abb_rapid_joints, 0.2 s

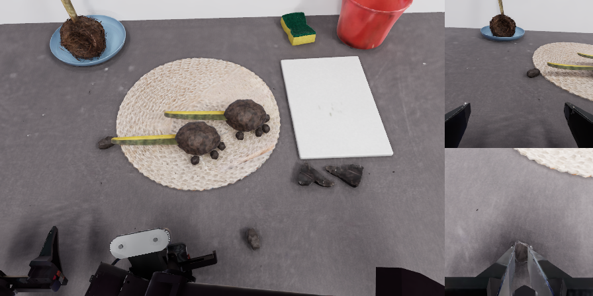R joints 73 120 77 -25 38 53, 232 94 26, 65 11 -75, 19 -98 2, 12. L joints -1 2 0 -11 2 -3, 235 294 113, 97 -5 -24, -4 -100 6, 92. Camera 75 -4 602, 53 -1 -84, -3 -100 0
T_ROB_R: MoveAbsJ [72.8,120.3,77.2,-24.8,37.9,53.2], vmax, fine, tool0;
T_ROB_R: g_MoveTo 12.1;
T_ROB_L: MoveAbsJ [-0.6,1.8,0.0,-11.5,2.5,-2.7], vmax, fine, tool0;
T_ROB_L: g_MoveTo 91.5;

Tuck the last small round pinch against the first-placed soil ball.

T_ROB_R: MoveAbsJ [72.8,119.0,77.9,-26.2,37.8,53.5], vmax, fine, tool0;
T_ROB_R: g_MoveTo 7.3;
